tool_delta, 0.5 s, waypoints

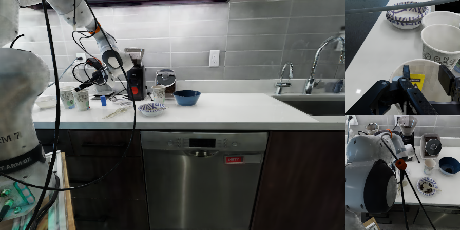R -535 178 945, -88 45 -11, -12 0 99, 44. Camera 301, -1 34 94, 100 2 0

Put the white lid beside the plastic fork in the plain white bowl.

R534498460500497500501
